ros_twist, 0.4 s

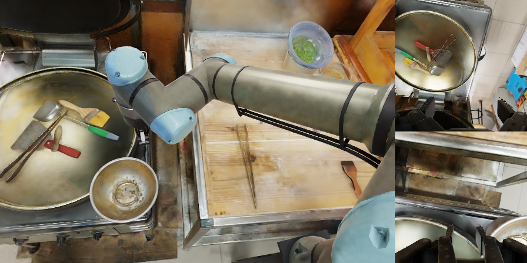R 441 -2 163, 7 -4 -100, -100 -3 -6, 34. L 376 476 493, 50 1 -87, -1 100 0, 87. Camera 79 1 830, 45 -21 -87, -23 -97 12

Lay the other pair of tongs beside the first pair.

right_twist: {linear: {x: 0.098, y: 0.265, z: 0.002}, angular: {x: 0.00, y: -0.03, z: 0.70}}
right_gripper: {position: 0.034}
left_twist: {linear: {x: 0.000, y: 0.000, z: 0.000}, angular: {x: 0.00, y: 0.00, z: 0.00}}
left_gripper: {position: 0.088}
